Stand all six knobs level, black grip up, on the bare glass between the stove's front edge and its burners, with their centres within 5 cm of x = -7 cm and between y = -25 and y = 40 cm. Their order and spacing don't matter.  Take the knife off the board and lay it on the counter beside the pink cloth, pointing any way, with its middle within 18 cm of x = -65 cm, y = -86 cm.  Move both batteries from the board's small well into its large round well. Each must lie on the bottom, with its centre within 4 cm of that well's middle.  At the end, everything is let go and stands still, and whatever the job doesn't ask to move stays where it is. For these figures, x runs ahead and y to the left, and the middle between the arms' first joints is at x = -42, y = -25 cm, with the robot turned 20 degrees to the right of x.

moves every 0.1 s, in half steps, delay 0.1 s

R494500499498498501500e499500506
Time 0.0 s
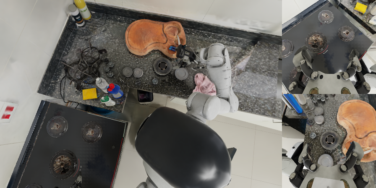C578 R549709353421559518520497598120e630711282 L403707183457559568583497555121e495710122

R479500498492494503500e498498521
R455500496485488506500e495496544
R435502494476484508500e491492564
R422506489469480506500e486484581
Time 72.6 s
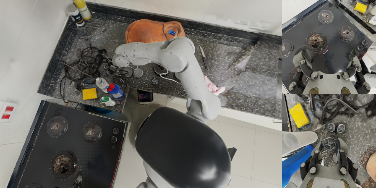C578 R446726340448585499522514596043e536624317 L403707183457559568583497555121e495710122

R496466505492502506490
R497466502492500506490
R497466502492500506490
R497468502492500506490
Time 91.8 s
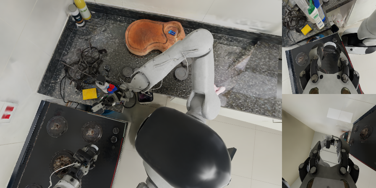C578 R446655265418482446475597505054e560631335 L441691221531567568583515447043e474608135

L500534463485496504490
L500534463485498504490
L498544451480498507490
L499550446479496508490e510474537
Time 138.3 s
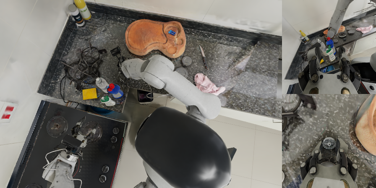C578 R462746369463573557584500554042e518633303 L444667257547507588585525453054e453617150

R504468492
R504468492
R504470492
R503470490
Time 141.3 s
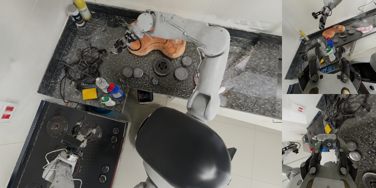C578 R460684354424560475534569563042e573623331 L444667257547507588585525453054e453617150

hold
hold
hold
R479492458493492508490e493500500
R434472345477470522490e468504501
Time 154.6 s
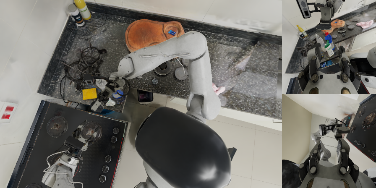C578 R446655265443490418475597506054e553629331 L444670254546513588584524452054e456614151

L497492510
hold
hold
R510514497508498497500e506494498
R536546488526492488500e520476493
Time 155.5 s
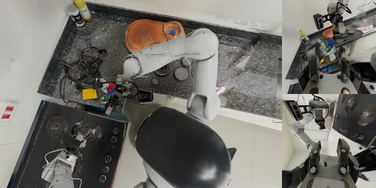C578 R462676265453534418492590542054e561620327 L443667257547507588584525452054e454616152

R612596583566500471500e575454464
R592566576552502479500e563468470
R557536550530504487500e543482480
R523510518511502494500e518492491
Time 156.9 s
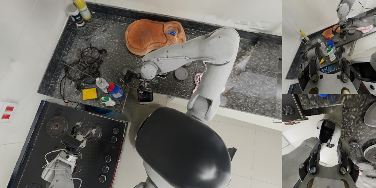C578 R506728311486597480532524592054e570610319 L443667257547507588584525452054e454616152

R618560587530504470500e474500495
R550522533513500488500e489500498
R511506504
hold
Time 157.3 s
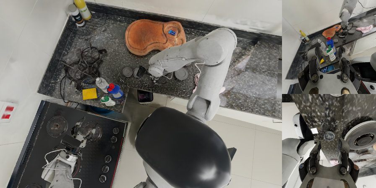C578 R526739327503600499537500593054e566610318 L443667257547507588584525452054e454616152

hold
hold
R502512499
R502524499
R503530498
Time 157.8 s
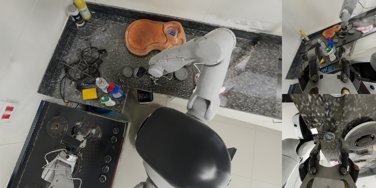C578 R526741327503600500536499593054e565611319 L443667257547507588584525452054e454616152

R502530499
R498530501
R498530501
R500526500
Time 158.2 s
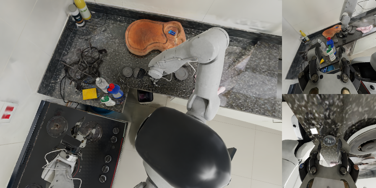C578 R526747327503600500536499593054e561614322 L443667257547507588584525452054e454616152

R500512500
hold
R497500502498502501472
R497500502498502501472
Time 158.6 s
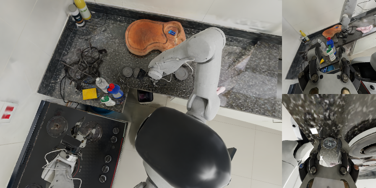C578 R526749327503600499536500593049e560616323 L443667257547507588584525452054e454616152

R500500503500500500483
R503500500500500500484
R503500500500500500484
R500500500500500500484
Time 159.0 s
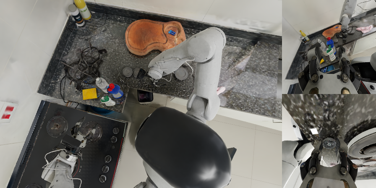C578 R526749327503600499537500593043e560616323 L443667257547507588584525452054e454616152

R499488498
R499476498
R498470501
R498470501
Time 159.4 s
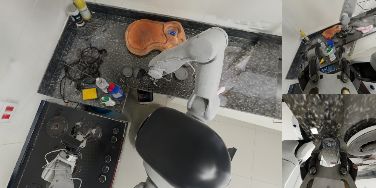C578 R526747327503600499536500593043e562614322 L443667257547507588584525452054e454616152

R500470500
R500470500
R498470501
R498476501
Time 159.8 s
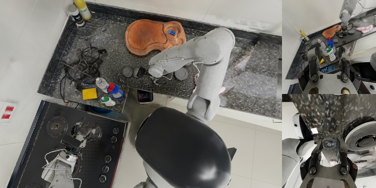C578 R526741327503600499536500593043e565611319 L443667257547507588584525452054e454616152

R501488502
R503496500
hold
hold
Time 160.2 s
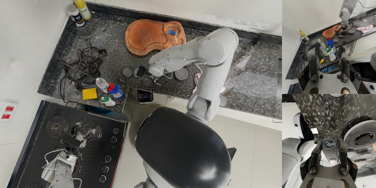C578 R526738327503600499537500593043e567609317 L443667257547507588584525452054e454616152

hold
R496496495496502501490e501500502
R483486490485506504490e510504507
R460468487474510509490e525510516
R444446485464512515490e537516522
R431424484457512522490e546520525
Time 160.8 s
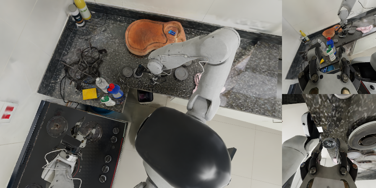C578 R522734323499599483540515590043e570611319 L443667257547507588584525452054e454616152

R425404494454508529490e550524527
R432388503455502534490e550528527
R445382516459496536490e548530524
R459386526466492538490e544530522
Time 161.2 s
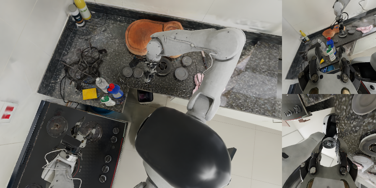C578 R509713320481585451535553577043e580615324 L443667257547507588584525452054e454616152

R474402529476492535490e539528518
R488424527484494529490e530522513
R494454519492496519490e518514507
R497482512498500507490e505506504
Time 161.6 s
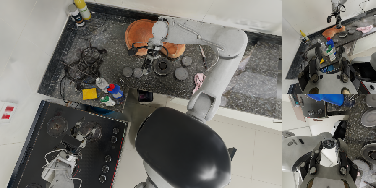C578 R505695324467570436517571569043e587620328 L443667257547507588584525452054e454616152

R498496504
hold
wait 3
R485494494498500501490e493498500
R454478475494498509490e476496501
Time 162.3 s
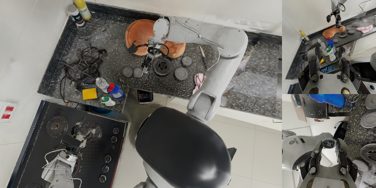C578 R504693325466568436516572568043e586620328 L443667257547507588584525452054e454616152

R412460446487494520490e453492500
R381444414480492527490e431492502
R362434383473490528490e414496499
R357426360464490529490e402502499
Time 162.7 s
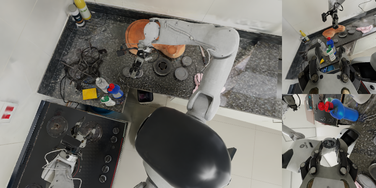C578 R484683312458554427501581559043e576620328 L443667257547507588584525452054e454616152

R362422343456490528490e396512498
R378422341451490524490e398522497
R398424351450492520490e404528495
R422432373452494513490e420530493
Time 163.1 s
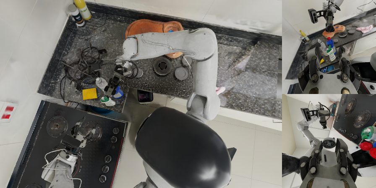C578 R457665281454517413481594529043e557622327 L443667257547507588584525452054e454616152

R446446405460496507490e438528494
R468470444475498504490e462518496
R488490477491498502490e483508498
R496498495
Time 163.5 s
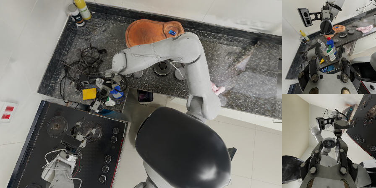C578 R447655265456494410475597506043e546626326 L443667257547507588584525452054e454616152

hold
hold
hold
L508470514
L516438528
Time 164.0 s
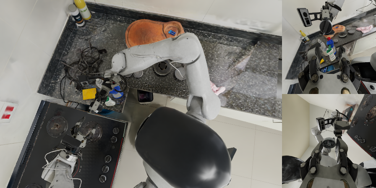C578 R447655264456494410475597506043e546627326 L443666257547507588585525453054e454615153

L524438535498500501500
L524454535
L519480526
L515496516
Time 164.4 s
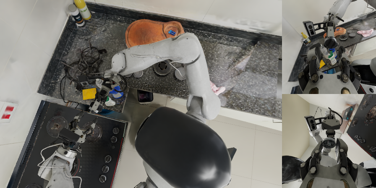C578 R447655264456494410475597506043e546627326 L446656264546508588585524454054e459610155

L511502512
L510502510
L507502510
L507502510
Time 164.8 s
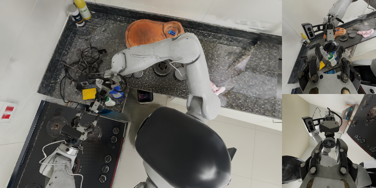C578 R447655264456494410475597506043e546627326 L448655266546508588585525453054e459609157

L507502510
L506502508
L505502504500502500473
L503502500500500500473
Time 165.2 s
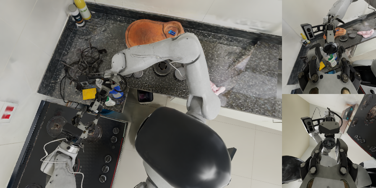C578 R447655264456494410475597506043e546627326 L449655268547508588585524453049e459609158

L500502500500500500483
L500500500500500500489
L500500500500500500489
L500500500500500500489
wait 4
R500500500500500500514
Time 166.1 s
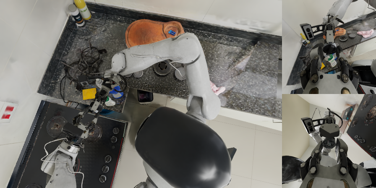C578 R447655264456494410475597506043e546627326 L449655268547508588585524453039e459609158

R500500500500500500512
R500500500500500500509
hold
hold
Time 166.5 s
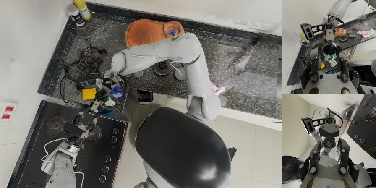C578 R447655264456494410475597506053e546627326 L449655268547508588585524453039e459609158

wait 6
L487502472492500503490
L474506445485498506490
L466502441485496506490
L481524452482496509490
L493548458476494511490
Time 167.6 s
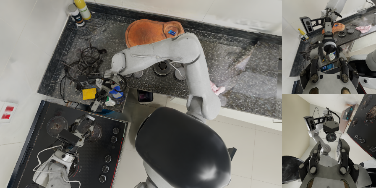C578 R447655264456494410475597506054e546627326 L445658258545519587584523451039e463607153

L502548466478496507490
L504550469479498508490
L505560466473498510490e526476518
L506554471477498510490e526476521
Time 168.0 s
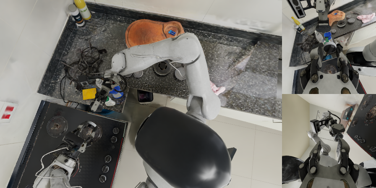C578 R447655264456494410475597506054e546627326 L444668251541536584584520450039e467604152

L504556469477496510490
L506564465474496509490
L507554470476498508490
L506554468476498508490
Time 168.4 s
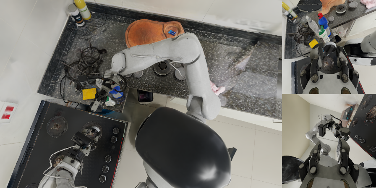C578 R447655264456494410475597506054e546627326 L445680245536553577584517449039e472600156

L506562465474496509490
L506556468477496510490
L507554470477498510490
L506560465474498509490e517486542
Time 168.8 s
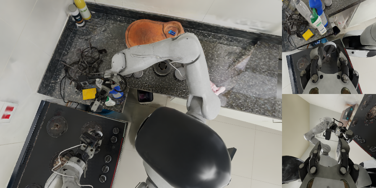C578 R447655264456494410475597506054e546627326 L446692238530568567584515448039e475597161

L506556468476498508490e514488542
L508560467476496508490
L508564464474496509490
L509556466475498506490
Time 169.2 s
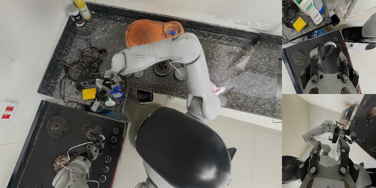C578 R447655264456494410475597506054e546627326 L446704232523580555584512448039e478595169

L508556467476498508490
L506562465474496509490
L512556469476498505490
L512556469476498508490
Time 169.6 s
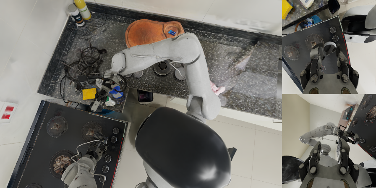C578 R447655264456494410475597506054e546627326 L447715225516590540585508448039e479595178

L509564466474498509490
L512558466475500506490
L510556467475498506490
L511562464474498509490
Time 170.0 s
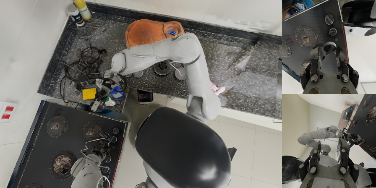C578 R447655264456494410475597506054e546627326 L447727218509597524586505449038e478597189

L513556468478498507490
L513558468476498505490
L509564468478498507490
L512552476482500503490
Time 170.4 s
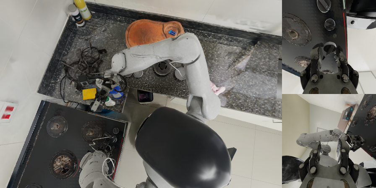C578 R447655264456494410475597506054e546627326 L448739212502600508587503451038e476602200

L511544484488500501490
L504544492492500503490
L504540492493500500490
L504526495e476518505
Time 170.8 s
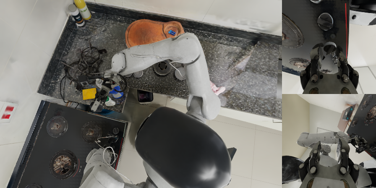C578 R447655264456494410475597506054e546627326 L449748209499600500587501452038e472608207

L502522499e477516500
L503522500
L503520500
L503516500
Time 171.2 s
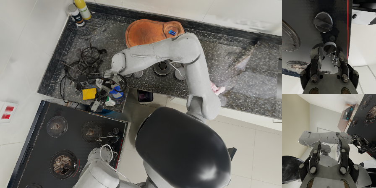C578 R447655264456494410475597506054e546627326 L449752208499600499587500451038e468612208

L503514500
L503512500
L501512502
L500512500
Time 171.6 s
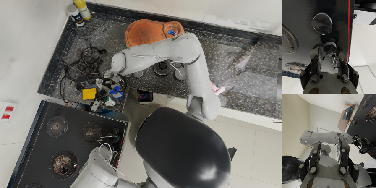C578 R447655264456494410475597506054e546627326 L449755208499600499587500451038e466614209

L500510500
L502506499
hold
hold
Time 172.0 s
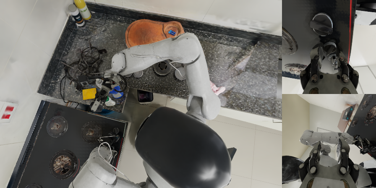C578 R447655264456494410475597506054e546627326 L449756208500600499587500451038e465615210

hold
L500500500500500500517
L500500500500500500517
L502500499500500500513
L502500499
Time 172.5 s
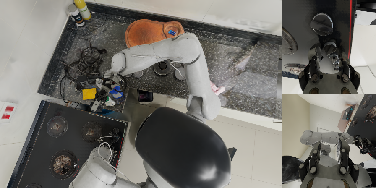C578 R447655264456494410475597506054e546627326 L449756209499600499587500451053e465615210

hold
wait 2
L501468502
L501434502
L495418504
